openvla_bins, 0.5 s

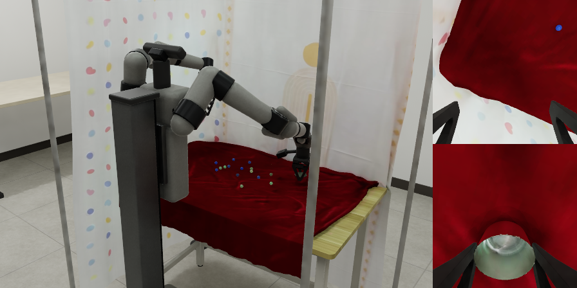R 364 137 1935, -1 94 35, 34 -33 88, 53. L -39 -163 2188, 0 94 35, -9 35 -93, 89. Camera 825, 0 -94 -34

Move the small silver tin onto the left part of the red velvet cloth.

42 111 138 127 120 125 131 128 128 128 128 128 128 252
